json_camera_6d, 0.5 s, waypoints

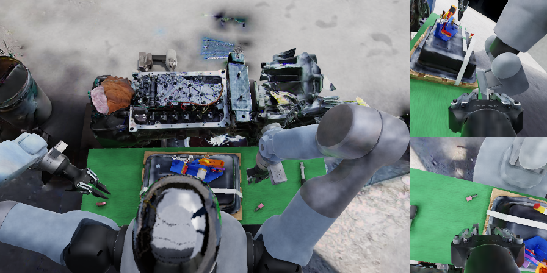R 174 168 1143, -11 48 87, -97 15 -21, 24. L -349 209 1114, 75 59 30, -17 62 -77, 20. Camera 1726, 1 -38 -92
{"right": {"position": [0.174, 0.168, 1.143], "rotation": [0.226, 0.862, -0.453, -0.968, 0.146, -0.205], "gripper": 0.024}, "left": {"position": [-0.349, 0.209, 1.114], "rotation": [0.637, -0.524, -0.565, -0.172, 0.618, -0.767], "gripper": 0.020}}

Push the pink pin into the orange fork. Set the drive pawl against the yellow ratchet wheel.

{"right": {"position": [0.207, 0.218, 1.162], "rotation": [-0.353, 0.810, -0.469, -0.930, -0.357, 0.084], "gripper": 0.025}, "left": {"position": [-0.416, 0.244, 1.155], "rotation": [0.652, -0.490, -0.579, 0.117, 0.819, -0.562], "gripper": 0.020}}
